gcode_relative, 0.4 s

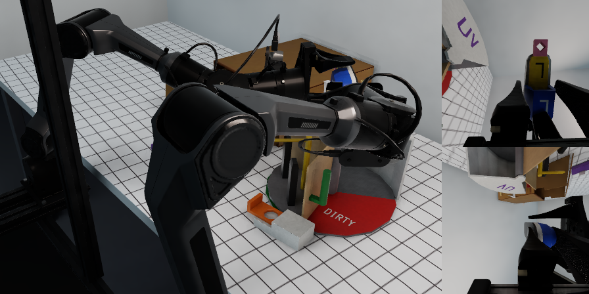R 375 -151 293, 60 76 -25, -79 62 1, 34. L 401 -120 302, 92 -40 2, -5 -7 100, 62. Camera -207 -587 626, 51 68 -53, 80 -60 0

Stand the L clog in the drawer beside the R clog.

T1 G91 G1 X0.0 Y0.1 Z0.6 A0.1 B-0.1 C0.0 S0.0
T2 G91 G1 X-0.6 Y0.1 Z-0.6 A0.0 B0.0 C-0.3 S2.6
